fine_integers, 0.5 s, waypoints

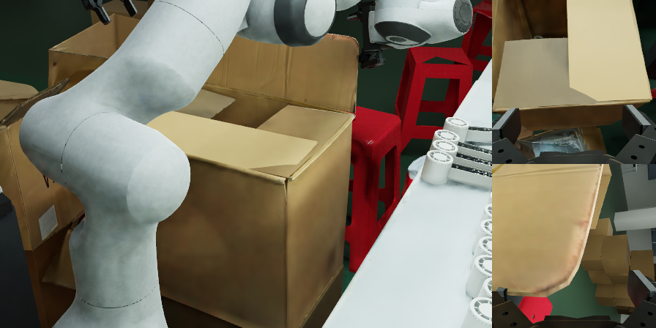R 810 -67 278, 20 90 -38, 23 33 91, 85. L 450 355 314, 14 -56 -81, -97 -24 1, 85. Camera -314 -893 688, 60 64 -48, 73 -69 0
81049,-6676,27761,4825,25373,17300,8499,44987,35465,31353,21126,-16434,6719,8485

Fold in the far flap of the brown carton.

73576,-7977,27376,6268,28061,15821,8489,44983,35469,31357,21129,-16434,6714,8489
